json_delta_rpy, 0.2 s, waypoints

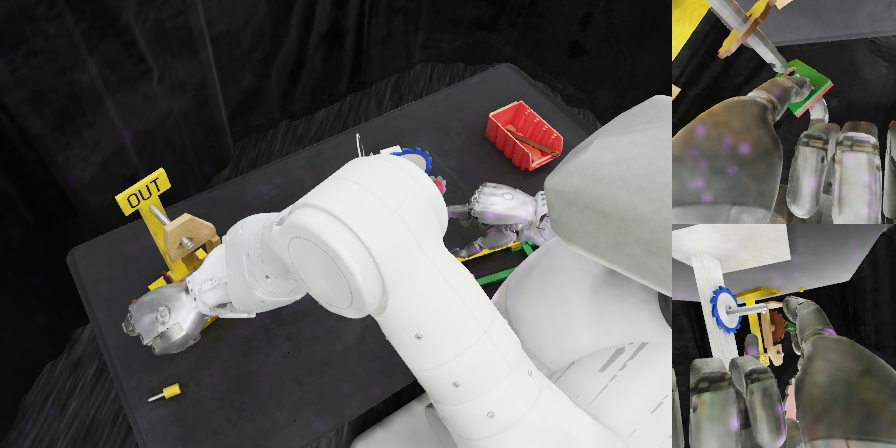R 358 -76 124, 32 64 -70, -87 -9 -48, 43, tips -49 -70 200, -47 -122 201, -24 -78 98, -3 -82 92, 18 -87 80. L 509 439 182, 39 20 -90, -26 96 10, 5, tips -40 85 191, -40 96 190, -25 75 101, -5 77 96, 15 81 86. Camera 65 416 960, 44 -35 -83, -61 -80 1

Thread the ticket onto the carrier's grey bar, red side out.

{"right": {"position": {"x": -19.7, "y": -19.5, "z": -21.3}, "rotation": {"roll": -0.2, "pitch": 3.3, "yaw": -4.0}, "grip": 0.40, "thumb": {"thumb_x": 1.1, "thumb_y": -2.0, "thumb_z": -0.5}, "index": {"index_x": 0.0, "index_y": 0.1, "index_z": 0.0}}, "left": {"position": {"x": 0.7, "y": -9.3, "z": -1.0}, "rotation": {"roll": -0.4, "pitch": 0.0, "yaw": 0.0}, "grip": 0.00, "thumb": {"thumb_x": 0.0, "thumb_y": -0.1, "thumb_z": 0.0}, "ring": {"ring_x": 0.0, "ring_y": 0.1, "ring_z": -0.1}}}
